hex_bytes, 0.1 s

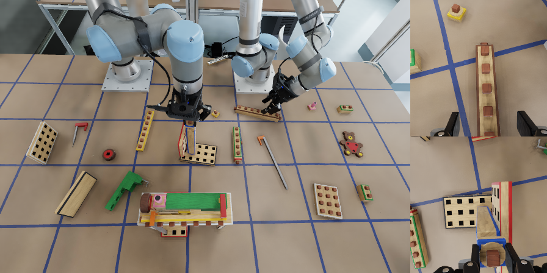R -28 549 373, 0 100 0, -99 0 15, 31. L 319 731 596, -48 87 11, 24 2 97, 66. Camera 809, 4 87 50, 100 -4 0

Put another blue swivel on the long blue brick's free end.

800800800800800800FFD7FD80480A800800800402
